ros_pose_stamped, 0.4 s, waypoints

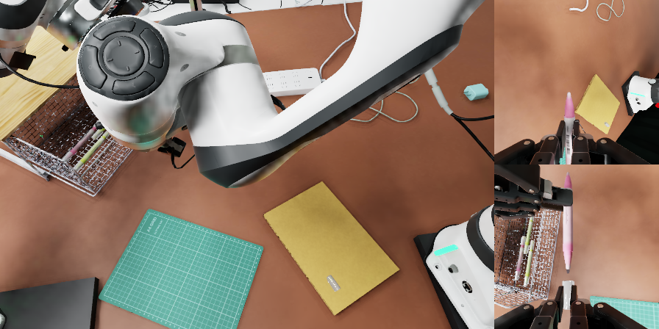R 234 92 248, 44 22 -87, -39 -83 -40, 12. L 349 49 247, -29 -64 -71, -30 -64 70, 12. Camera -133 -55 716, 53 -5 -85, -13 -99 -3
right_pose: {position: {x: 0.2339, y: 0.0921, z: 0.2482}, orientation: {x: -0.937, y: 0.241, z: -0.192, w: 0.165}}
right_gripper: {position: 0.0122}
left_pose: {position: {x: 0.3488, y: 0.0488, z: 0.2470}, orientation: {x: 0.902, y: -0.202, z: -0.079, w: 0.373}}
left_gripper: {position: 0.0121}

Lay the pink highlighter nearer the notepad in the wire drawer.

right_pose: {position: {x: 0.2400, y: 0.0880, z: 0.2472}, orientation: {x: -0.937, y: 0.239, z: -0.191, w: 0.166}}
right_gripper: {position: 0.0000}
left_gripper: {position: 0.0000}
